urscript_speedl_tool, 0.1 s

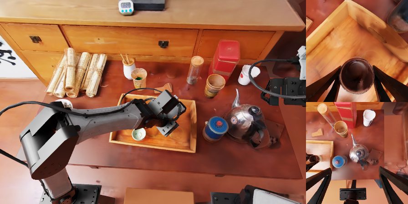R 364 398 266, 2 88 47, 100 1 -6, 98. L 60 647 302, 40 87 29, 59 0 -81, 63. Camera 709, -1 85 53, 100 1 0

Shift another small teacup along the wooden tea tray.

speedl(in_tool([0.000, 0.000, 0.000, 0.00, 0.00, 0.00]), a=5) # right
rq_move(0) # right
speedl(in_tool([0.089, 0.004, -0.118, -0.02, -0.03, 0.04]), a=5) # left
rq_move(100) # left
